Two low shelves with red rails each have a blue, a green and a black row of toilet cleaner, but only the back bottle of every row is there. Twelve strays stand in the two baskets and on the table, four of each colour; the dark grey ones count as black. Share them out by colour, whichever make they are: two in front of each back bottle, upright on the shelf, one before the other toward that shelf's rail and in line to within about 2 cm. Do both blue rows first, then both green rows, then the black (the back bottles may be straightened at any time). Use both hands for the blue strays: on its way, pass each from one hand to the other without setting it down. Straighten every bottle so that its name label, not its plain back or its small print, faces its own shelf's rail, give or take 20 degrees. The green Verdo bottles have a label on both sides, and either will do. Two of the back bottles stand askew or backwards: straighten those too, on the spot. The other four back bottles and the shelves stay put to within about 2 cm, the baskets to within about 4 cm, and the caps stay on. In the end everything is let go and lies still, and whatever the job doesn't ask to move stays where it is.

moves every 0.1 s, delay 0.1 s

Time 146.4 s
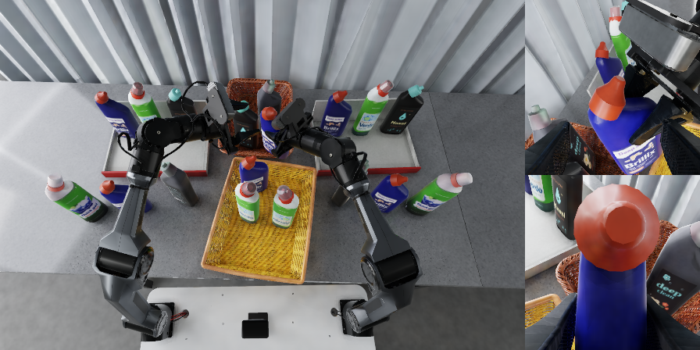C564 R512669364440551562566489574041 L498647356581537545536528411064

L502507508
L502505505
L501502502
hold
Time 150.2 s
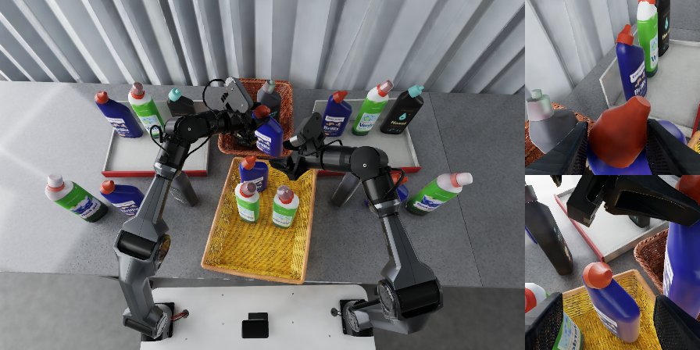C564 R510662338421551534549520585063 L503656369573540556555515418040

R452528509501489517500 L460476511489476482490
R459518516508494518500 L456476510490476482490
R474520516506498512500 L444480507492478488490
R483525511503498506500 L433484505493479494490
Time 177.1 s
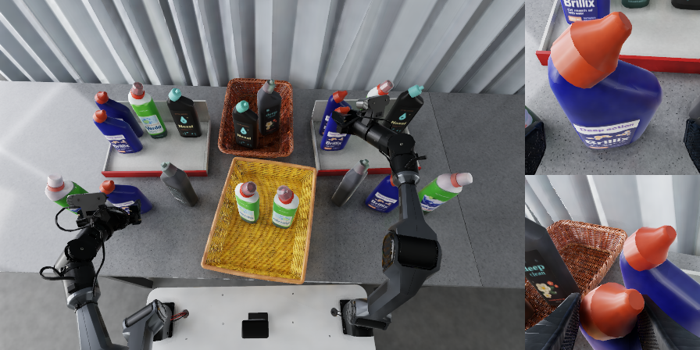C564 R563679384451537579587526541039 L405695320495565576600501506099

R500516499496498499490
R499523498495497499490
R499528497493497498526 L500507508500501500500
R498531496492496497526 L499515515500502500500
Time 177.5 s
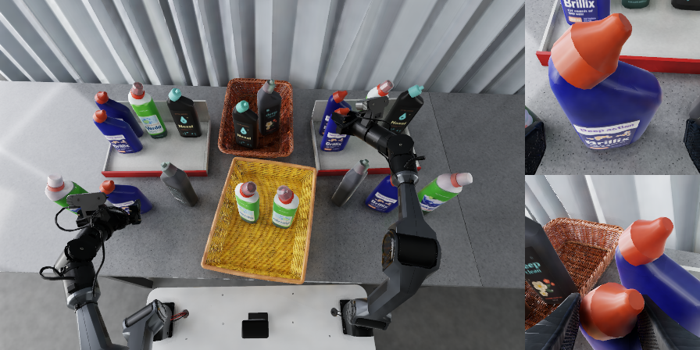C564 R563681385452538579587526541041 L405696321495565576600501506099

R501525493493497498522 L498518520
R503521489494497498500 L499520522
R505514484495498499500 L500519520
R506509480495498500500 L500518519
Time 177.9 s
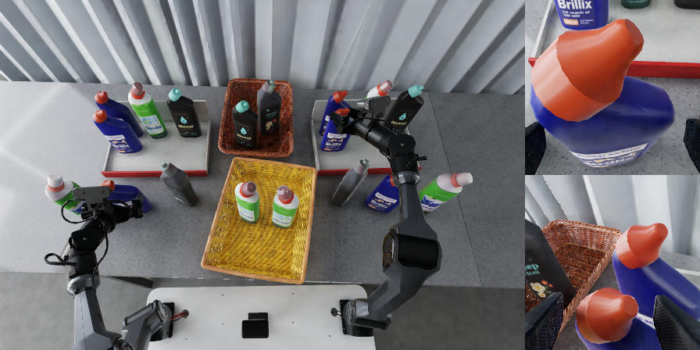C564 R564679384453537580588525541063 L404700327496565576600501505099

R508506478495498501500 L500513513
R509504477495498502500 L500509508
R504513483494498502500 L501505503501500499460
R499522489493497502500 L502503500501500500460
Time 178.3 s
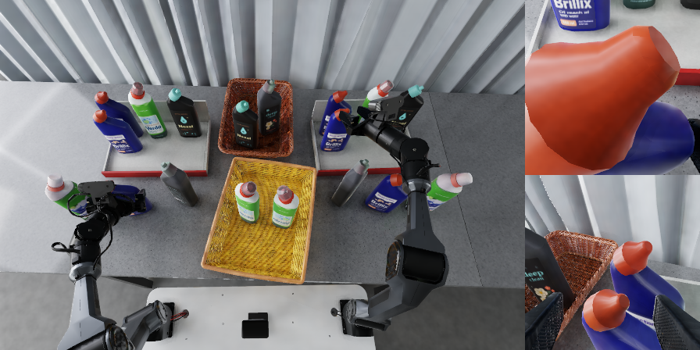C564 R569669378455533583589522540063 L403704333496565576600501505087

R496530494491496501500 L502502498501500500460
R495533496491496501500 L502501497500500500460
R496533497491496501500 L502502497500500500460
R496533497491496501500 L500487499502499500490
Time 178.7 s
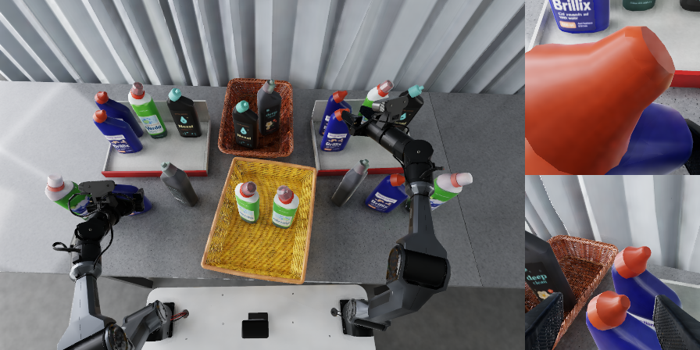C564 R569669378454532583589523540063 L403704333496564576600501505086

R497528498492497501500 L499472500504499501490
R498521499494498500500 L500468499503499500490
R499514500496499500500 L502466498501501500490
R500507500 L501467500503501501490
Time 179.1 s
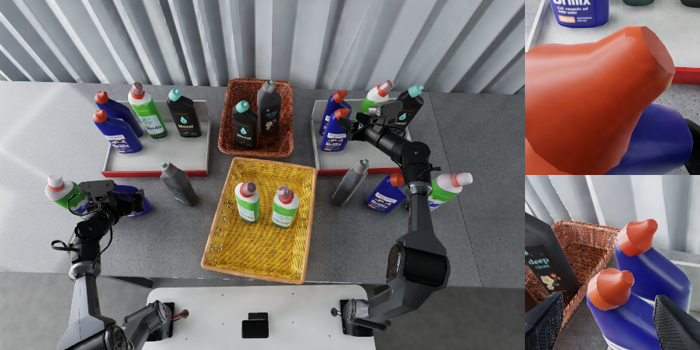C564 R568676377452537579587526541063 L404704331498568573600498505086

L498469502505500503490
L497471503507499503490
L496472504508499503490
L496472504508499503490
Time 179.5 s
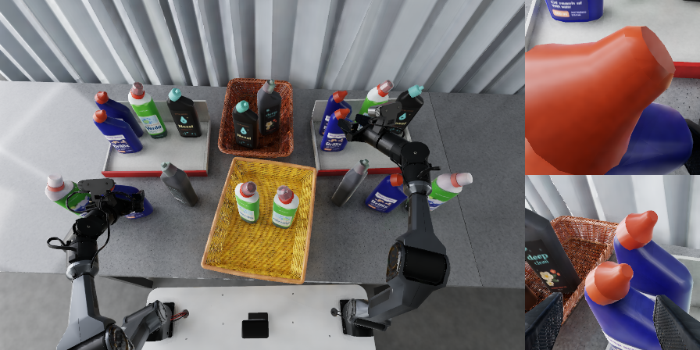C564 R568677377452538579587527541063 L405703331499570572600498504086

L496472504508499503490
L496476504507498503490
L497484503505498502490
L498493502
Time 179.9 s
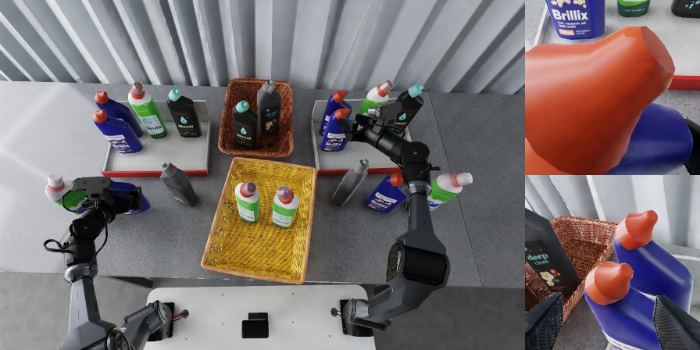C564 R568677377452538579587527541063 L404697332497566575600500504086

L498498501
L498499501
L498499501
hold
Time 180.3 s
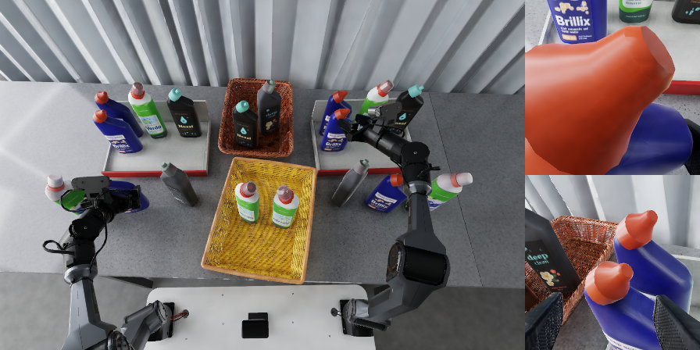C564 R568677377452538579587527541063 L404696332496565576600500505086

hold
hold
hold
R504498492500500500505 L503492507501502500490
R508496483499500500505 L507483515501504501490
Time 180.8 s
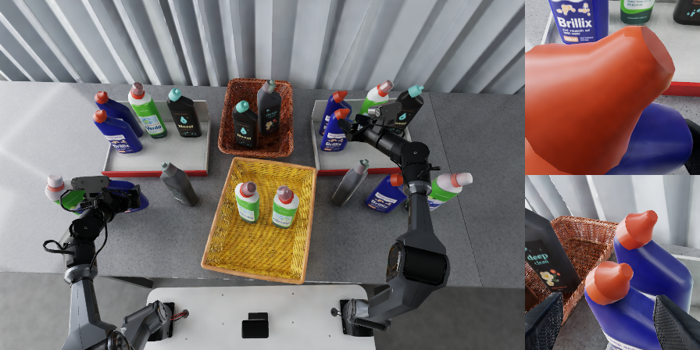C564 R568677377452538579587527541064 L404696332496564576600501505086

R499485480501495500500 L514465528503506502490
R487472480505490500500 L519454536504508503490
R464468483507482501500 L524446541505509504490
R448467485509477501500 L527441543506509505490
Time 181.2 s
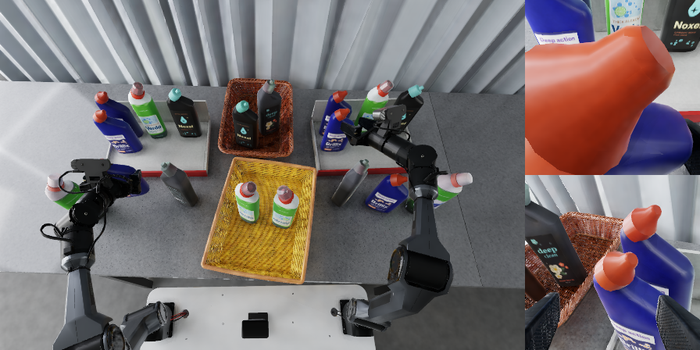C564 R568674372447538576585527545067 L408684342499560580600504498086

R436472486510474502500 L533444540507509504490
R428479487510473502500 L536447536506508503490
R427485487510473502500 L545454529505509501490
R427486487511474503500 L552459524504509500490
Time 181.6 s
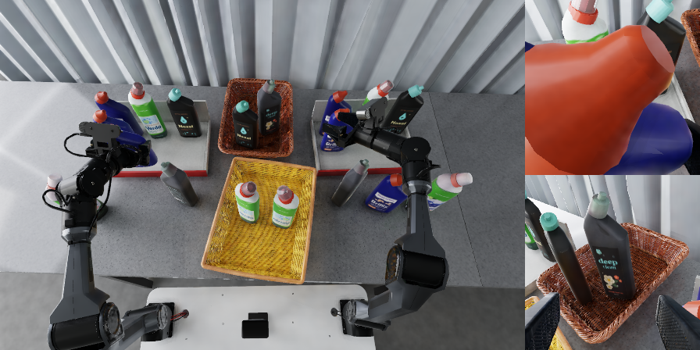C564 R547666368427531560567521571067 L422665357507556583599508486086

R426486486513474504500 L561465517502510497490
R425485485514475505500 L567467512501510495490
R426485484515476506500 L568469507500509492490
R428484484515477507500 L568469504500508490490
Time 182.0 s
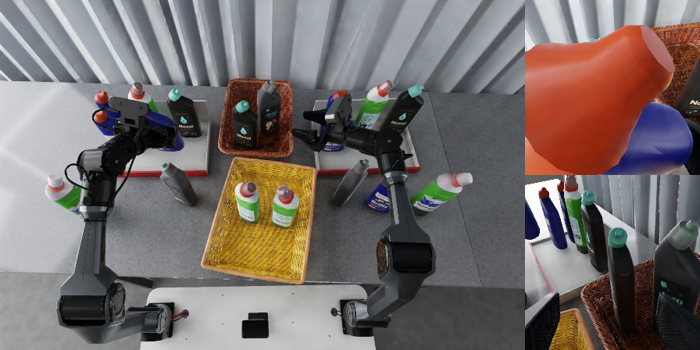C564 R526664365414524544548512587067 L441658362519557580597503475086

R432485485514479508500 L561469502501507489490
R435487486513481509500 L554469501502505488490
R444489489511485509500 L544476501502504489490
R452491492509488509500 L539481501501503489490
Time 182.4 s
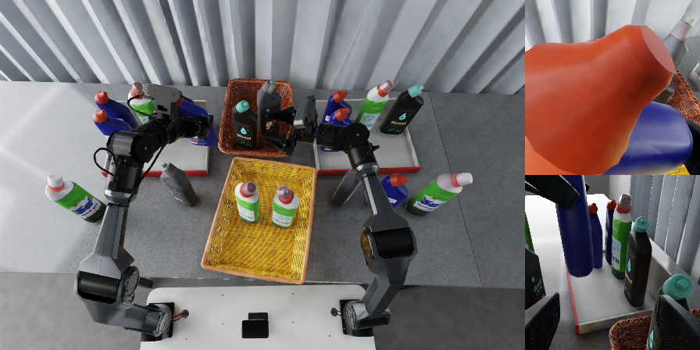C564 R502663362404513525525500597067 L466653364534557575593489466086

R464492495506492507500 L531487501500502490490
R473493499503496505500 L526489501499501491490
R484491499502498504500 L518491501500501493490
R492489498501500504500 L513491500500501495490
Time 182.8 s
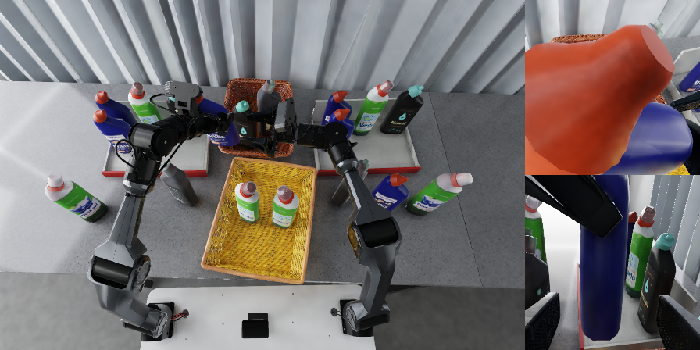C564 R493665362402510519519496598067 L475656366540559570592480465086

R496488497501500504500 L505486499503500496490
R497488496501500504500 L500482497504499497490
R497488496501499504500 L497478495506499497490
R497488495501499504500 L496476495506499497490
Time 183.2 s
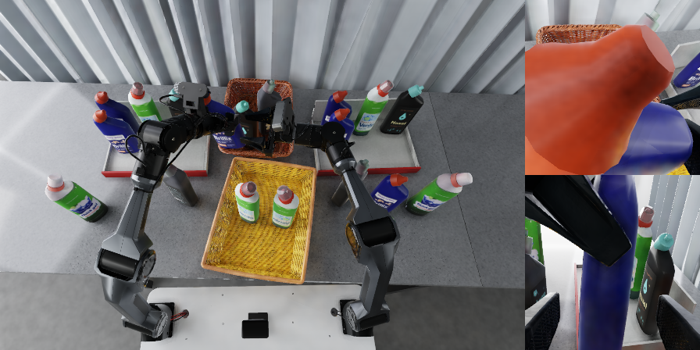C564 R492665362402509520520496598067 L479659367541562567591477465086

R498490495501499503500 L496476495506499498490
R499492496 L496475494506499498490
R499494497 L496478495506499498490
R500496497 L496483495505499498490
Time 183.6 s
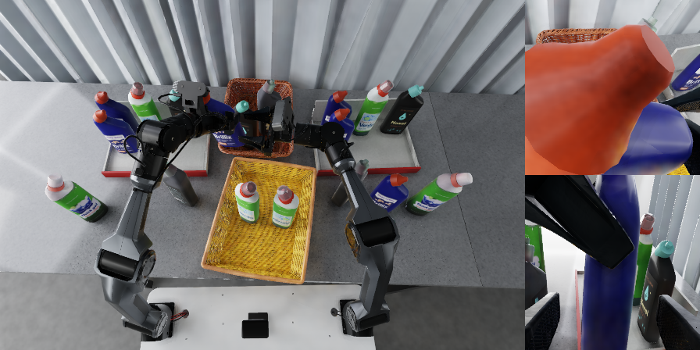C564 R491663362402507520520496598067 L478656366542559569591477465086

R500497498 L497489498503499499490
R500497498 L498496501
L499503503
L500504503
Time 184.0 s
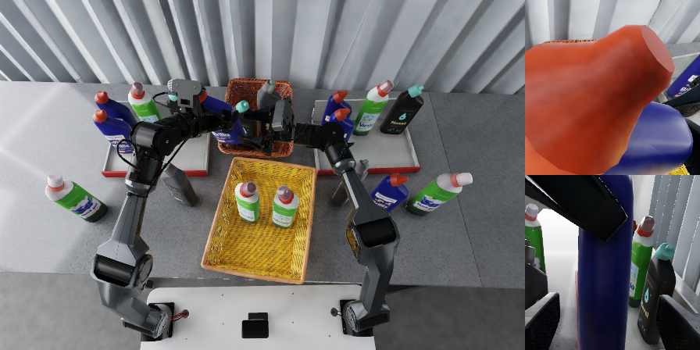C564 R491662361402507520519496598067 L478652365542557571591477464086

L500504503
L500503503
L500503503
L500503502
L499501501
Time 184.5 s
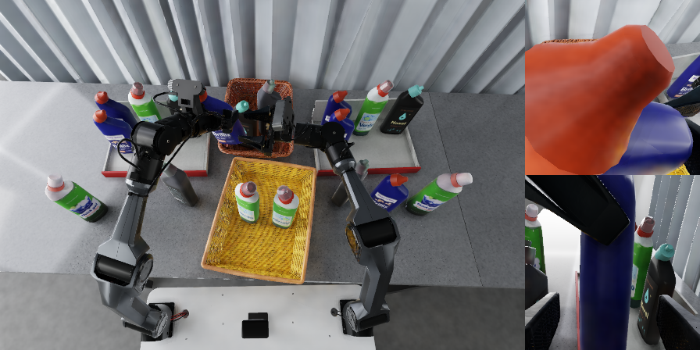C564 R491662361402507520519496598067 L478653366542557571591477465086

hold
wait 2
R490501502499500500500
R481502505
R473502508
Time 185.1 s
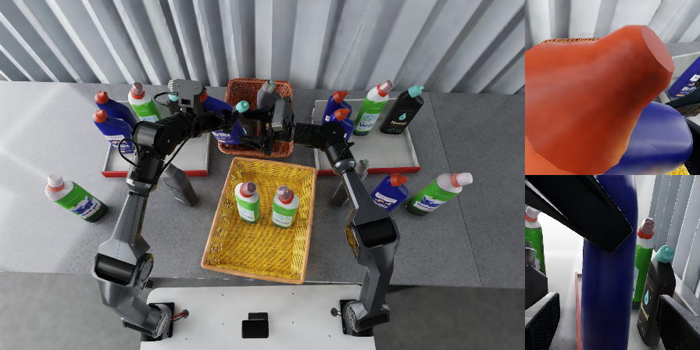C564 R489660361402506519518494598067 L478653366542557571591477465086

R468507511497502499500
R472510512497503499500
R477510512498503499500
R486509511498503499500
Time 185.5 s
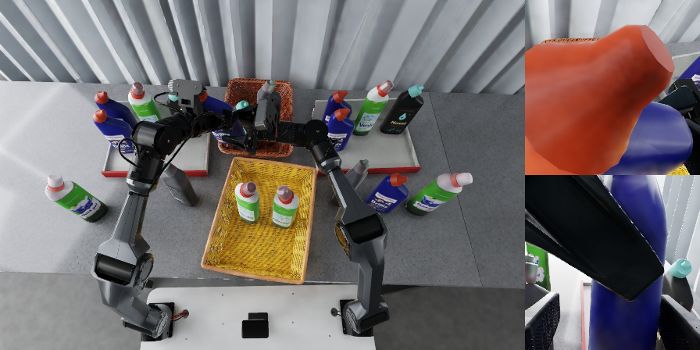C564 R478661361401506516516496599067 L478653366542557571591477465086

R493508511499503499500
R497507510499503499460
R500506509499503499460
R500505507499502499460
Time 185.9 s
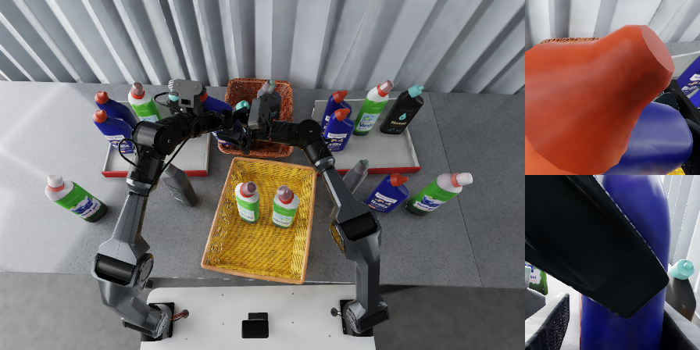C564 R477662363402505519519496598043 L478653366542558570591477465086

R500505503499501498460
R500505503499501498460
R500505503499501499460
R500504502
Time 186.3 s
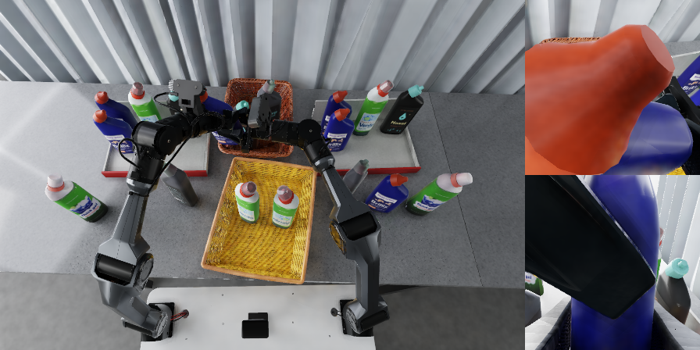C564 R477661363402506519519496598043 L478653366542557570591477465086

R500504502
R500500502 L494514491493501503515
R500496500500500501490 L488528481486501507515
R500496500 L483511470488500505513
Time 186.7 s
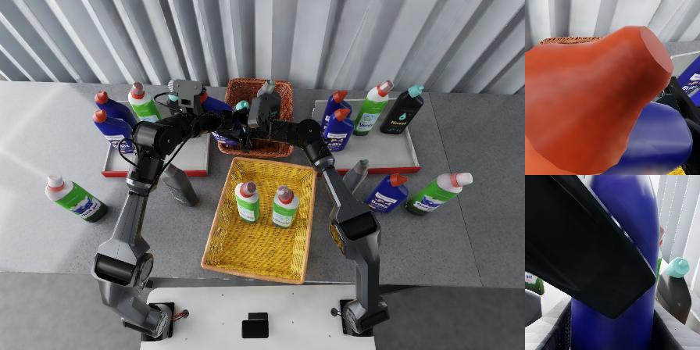C564 R476663364402507519518497598043 L477652365542557571591477465092

R502487499502501503490 L481502463489500504500
R503475496503501505490 L489501466490493503500
R504470495504501506490 L497504472490487503500
R503465497505501509490 L503516488490487502500
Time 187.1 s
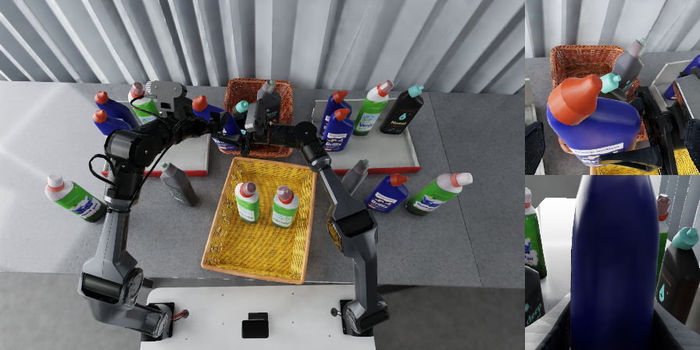C564 R476671364402513517517501598043 L472639354538553576592475471099

R502461498506502511490 L505527502490490503500
R503464497506502508490 L504535508489495504500
R503469495506501504490 L503536509489498505500
R504472494506500503490 L502538509489499506500
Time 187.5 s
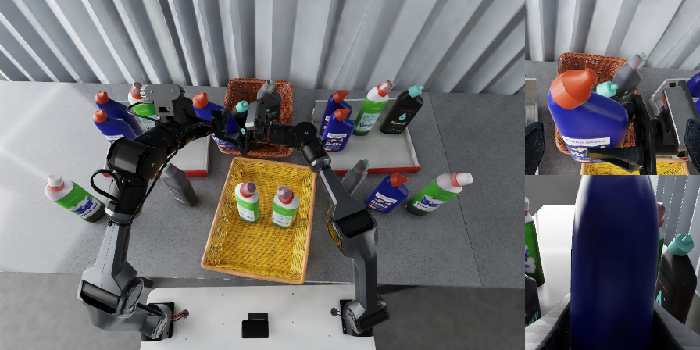C564 R476669365402510519519500598043 L472636352534551579594472478099

R503472493506500503490 L502538508489499507500
R503471493505500504490 L502539509489499507500
R503470493505500505490 L502540508488499507500
R503470493505500505490 L502537507489500507500
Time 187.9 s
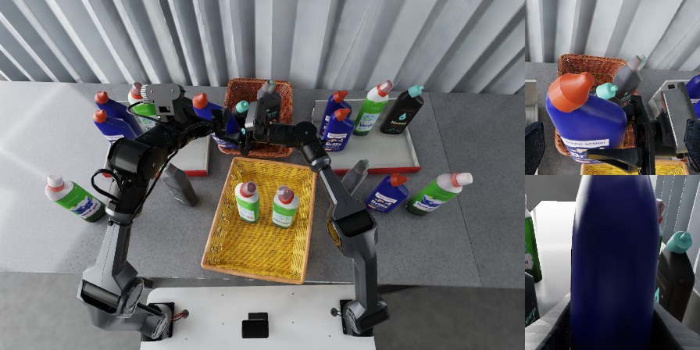C564 R476670365402511519519499598043 L472637353533552579594473479099

R503470493505500505490 L501530505491500505500
R503472494505500505490 L501518502494500503500
R503477495504500504490 L500506499
R502486497502500503490 L499499498
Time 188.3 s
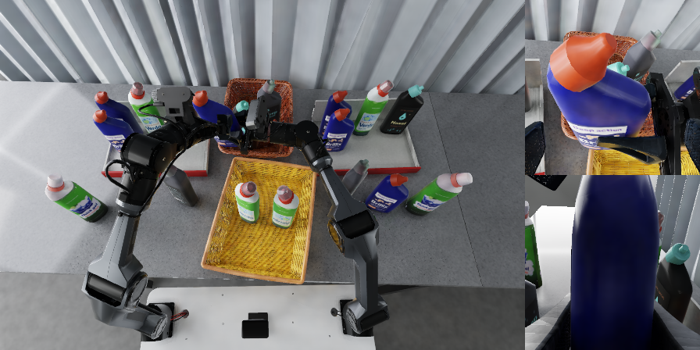C564 R476664364402507519519497598043 L473646354530561574595476481099

R501496500 L499497498
R500503502 L499496499
R500506502 L499496499
R500505502 L499496499
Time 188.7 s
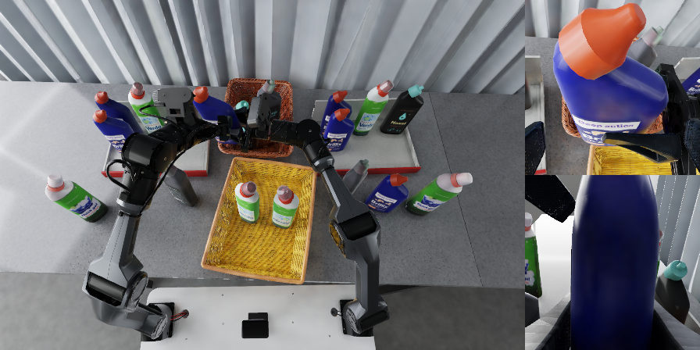C564 R476661364402505519519496598043 L473646354530561574595476481099

R500505502 L499497499
R500505502 L500497499
R500504502 L499497500
R500504502 L499498500
R500504502 L500498500
R500503501
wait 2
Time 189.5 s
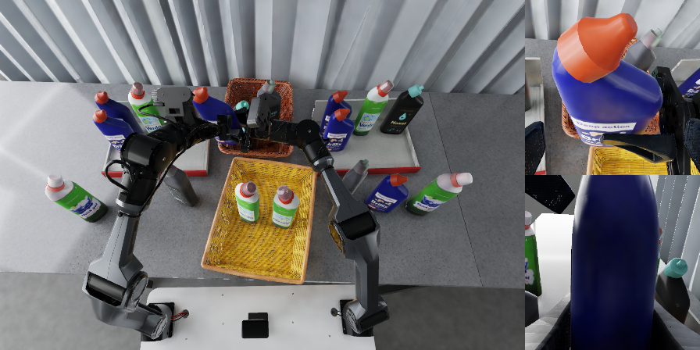C564 R476662364402505519519496598043 L473645354530560574595476481099

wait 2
L503508508501500502500
L506515516501500503500
L509519522
L511521526
L512521525
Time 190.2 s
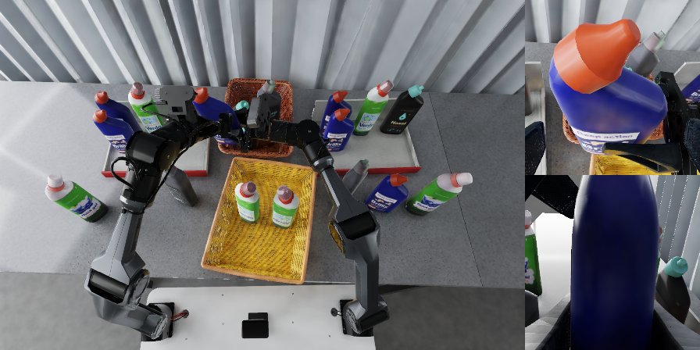C564 R476662364402506519519497598043 L474648358529560575596477481099

L511519523501500501500
L509511517
L507505512
L504503507502501500460
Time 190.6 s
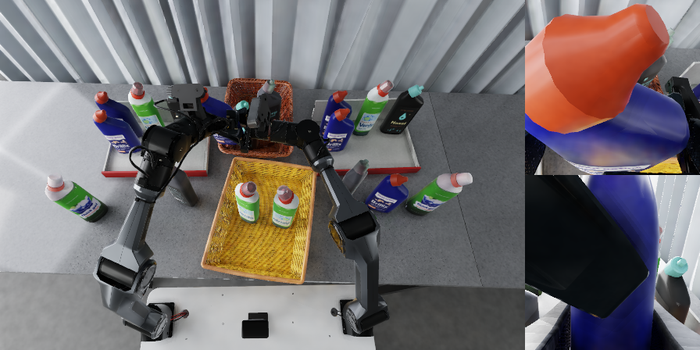C564 R476662364402506519519497598043 L476653364528561574596478481099

L503502504501501500460
L502501503501500500460
L502501503501500500460
L502501503501500500460
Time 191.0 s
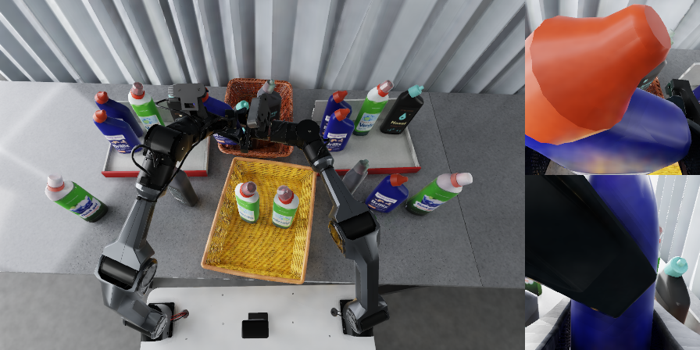C564 R476662364402506519519497598043 L477654364528561574596478481087

L502501503
L502501502
R510520500499499495523 L501498501501500499490
R519540500497498490523 L501495501502500499490
R538537494496498490520 L499494501
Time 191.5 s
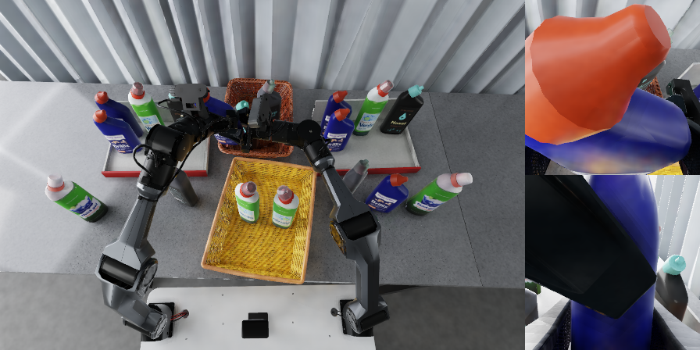C564 R478662364402506520520496598053 L478656365528562573596478481087

R551537491494498491500 L498483498505500498490
R561540482488502489500 L497470495508500497490
R565540474483505488500 L497463494510500496490
R564540468479510487500 L489466494510500498490
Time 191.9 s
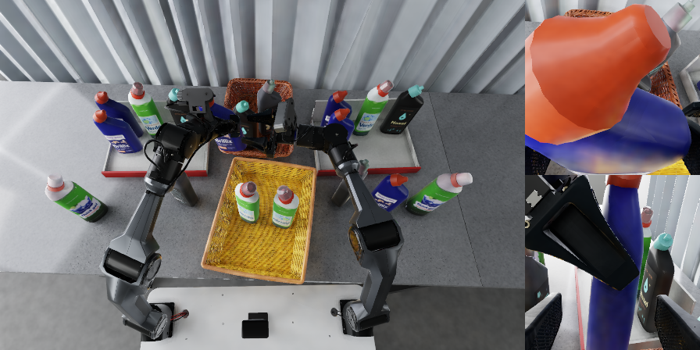C564 R499664358404513524524499597064 L478663366527567569596480483087

R564541467476514487500 L481468494510500500490
R563542468475518488500 L468477496508501504490
R565544472475521489500 L458486499507501507490
R565545475477523490500 L445496501506500509490
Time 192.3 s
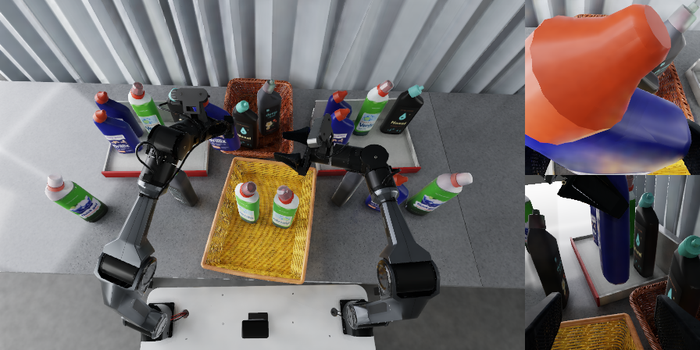C564 R518664346410525537540511591064 L472662365524567571597485481087

R566546477477525492500 L437502501505500510490
R564546480478525494500 L433504501504499508490
R563546484478526495500 L432505501504497506490
R563547487479526497500 L434505500505496503490
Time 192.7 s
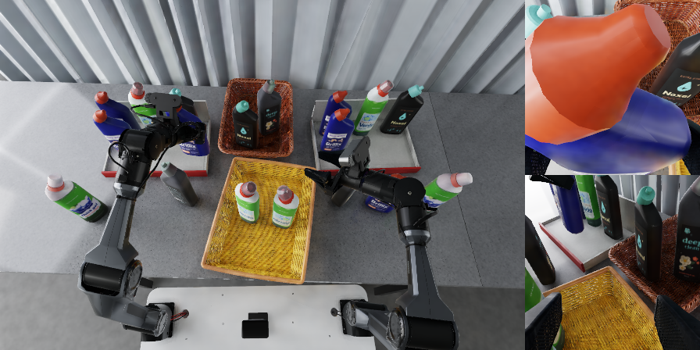C564 R538665334424535555563519575064 L451669366516571569598496482087

R564548488479527498500 L435505499505495501490
R564549490480527499500 L436506499505493499490
R564549492480527499500 L436507499505492498490
R564550493481527500500 L437509500506491497490
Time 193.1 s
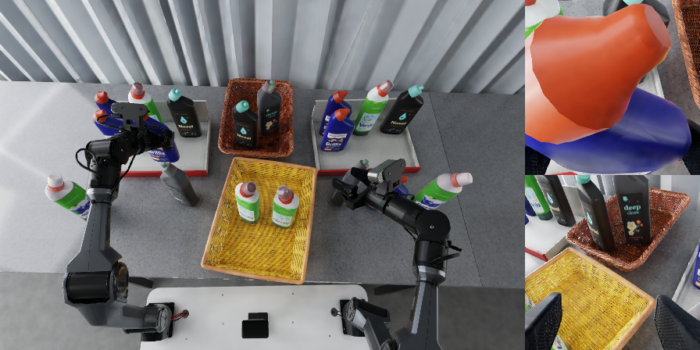C564 R559668325447542574585525547064 L424679365507573568600499490087

R564551494482527500500 L437510501506490497490
R565551494483528500500 L442511504507491497490
R567551494483528501500 L446512508507491498490
R566542495487529501500 L454510512508492498490
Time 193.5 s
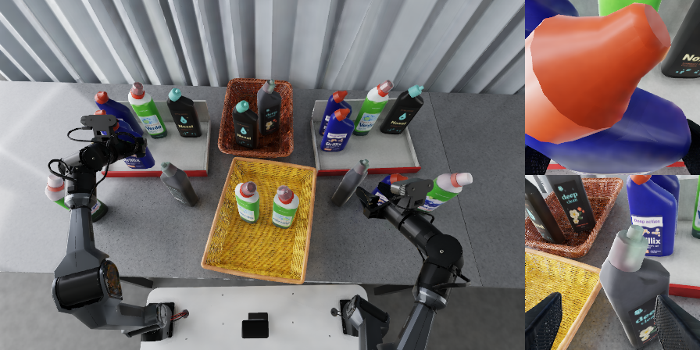C564 R575673319471547583595526519064 L403687365500571570600499501087

R564535494491528500500 L460508515509493499490
R558530498494526500500 L469504515508495499490
R554528502495524500500 L475500514508496499490
R539525511496516501500 L482495512508496499490
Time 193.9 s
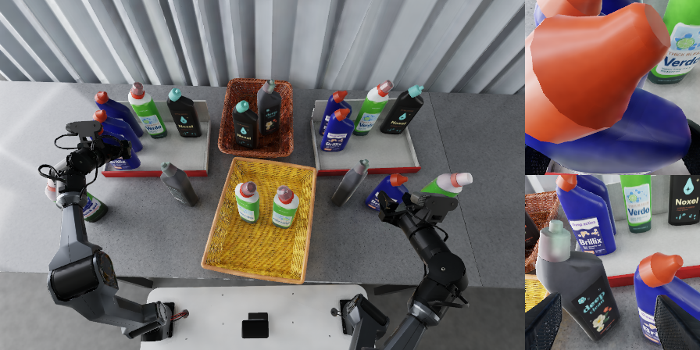C564 R588672315495544590597523494064 L390695368494569572600501507087

R527522516497510502500 L487491510507497499490
R521526516494506502500 L494487508507498499490
R519530514492504503500 L499484505506499498490
R520533513490504503500 L502482504506499498490
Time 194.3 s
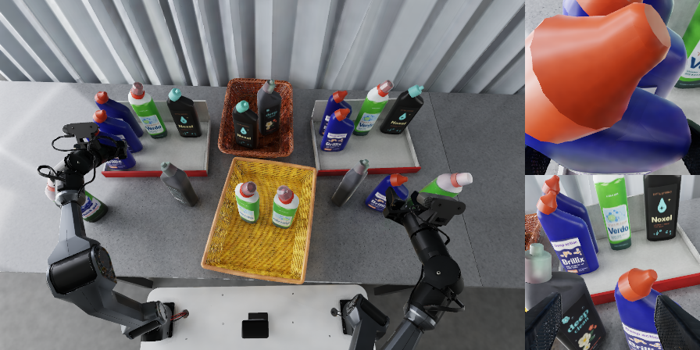C564 R590669316501539592597522490064 L387698370492568573600502508087

R520534512490504503500 L502481503506499497490
R520534512490503503500 L502481503506499497490
R521534511489503502500 L502481503506499498490
R518531510490502502500 L502482503505499498490
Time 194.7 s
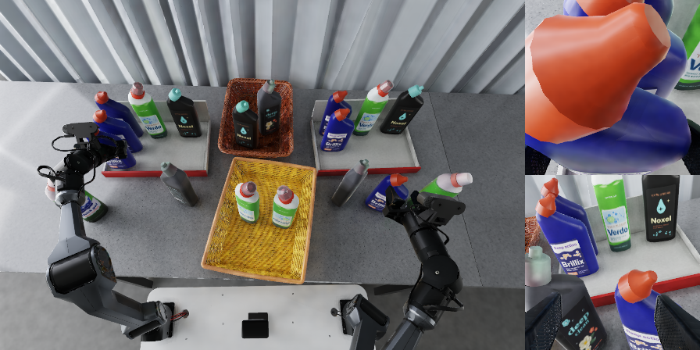C564 R591670316502539592597523489064 L387698370493568573600501508087

R515526509492502502500 L501484502504499499490
R510519507494501502500 L501487501503499500490
R505512505496500502500 L501491500
R501504502 L501496500
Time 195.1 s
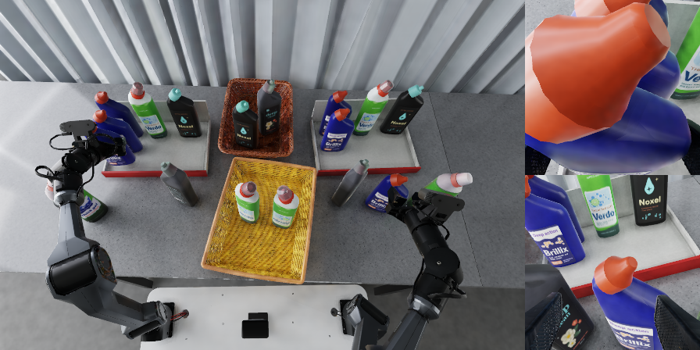C564 R595678319503546589596524484064 L387694371493565576600500509087

hold
R498499500
R498498500
R498499500
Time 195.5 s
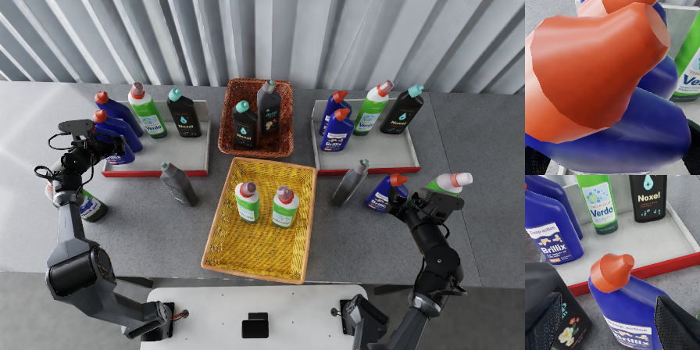C564 R595678319503547588596524484064 L387693371493565576600499510087

hold
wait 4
L500506500
L500512499500501499490
L500517499
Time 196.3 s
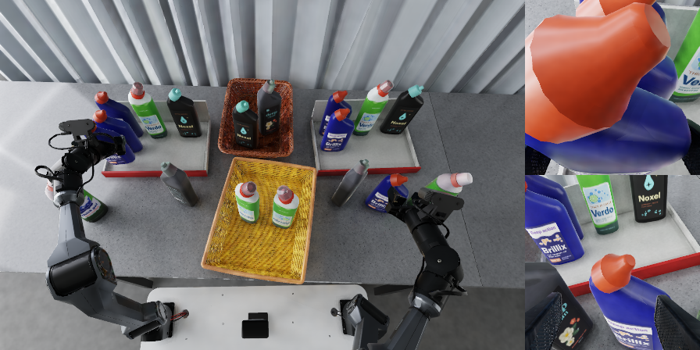C564 R595678319503547588596524484064 L387693371492565576600500510087

L501521498
L500521498498500498490
L499519498498500498490
L498516498498499498490
